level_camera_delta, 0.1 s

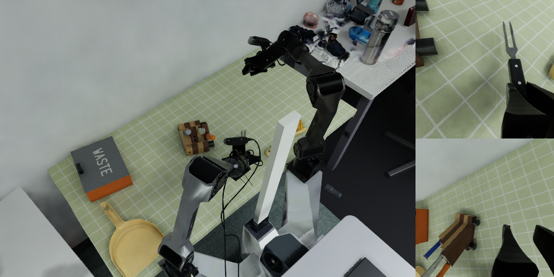R 162 915 1034, -54 82 20, 81 45 38, 33. L 138 1101 757, 17 70 70, 98 -19 -6, 18. Camera 1147, 0 79 61, 100 0 0

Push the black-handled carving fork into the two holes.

R500500500500500500501 L506485468493497485485
